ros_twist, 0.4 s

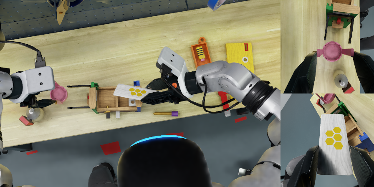R 246 -1 165, -3 86 -51, 71 -34 -62, 41. L 278 224 155, 4 -51 -86, -100 -8 0, 49. Camera 103 32 1029, 17 -2 -99, -11 -99 0

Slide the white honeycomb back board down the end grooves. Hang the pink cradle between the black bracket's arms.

right_twist: {linear: {x: 0.001, y: 0.000, z: 0.001}, angular: {x: 0.01, y: 0.00, z: -0.01}}
right_gripper: {position: 0.000}
left_twist: {linear: {x: -0.011, y: -0.008, z: -0.057}, angular: {x: -0.01, y: 0.00, z: -0.22}}
left_gripper: {position: 0.005}
